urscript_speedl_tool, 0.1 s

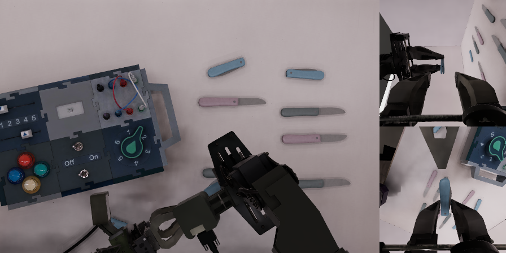R 143 647 -33, 0 100 -1, -50 0 87, 22. L 73 655 -83, 84 0 54, 0 100 -1, 44. Camera 844, 11 99 9, 99 -11 0

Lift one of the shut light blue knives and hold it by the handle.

speedl(in_tool([0.002, -0.010, -0.004, -0.02, -0.01, -0.08]), a=5) # right
rq_move(255) # right
speedl(in_tool([0.000, 0.000, 0.000, 0.00, 0.00, 0.00]), a=5) # left
rq_move(94) # left
